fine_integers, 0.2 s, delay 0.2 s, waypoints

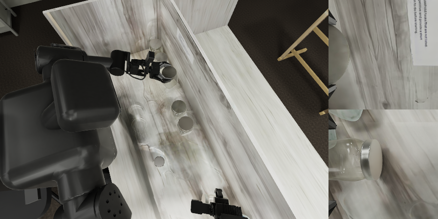R 379 -429 123, 11 -6 -99, 46 89 0, 98. L 424 279 203, 90 -33 -29, -35 -94 -1, 86. Camera 196 -210 1009, 13 34 -93, 93 -36 0
37934,-42875,12333,7178,29310,-441,9766,42420,27902,20328,23354,-4356,17299,8607

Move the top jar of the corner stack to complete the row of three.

37964,-44164,12476,7174,29197,-587,9788,41853,23177,16616,22122,-6666,15802,4529
